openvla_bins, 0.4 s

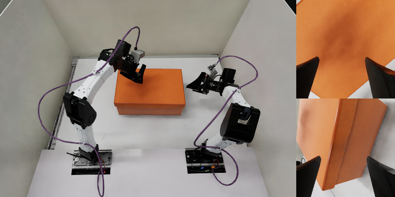R 256 -66 937, -73 -27 63, 61 17 78, 84. L -67 -114 897, 50 11 86, 74 45 -49, 85. Camera 933, 0 -51 -86

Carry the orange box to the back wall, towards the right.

128 128 128 128 128 128 254 87 129 127 109 139 96 255
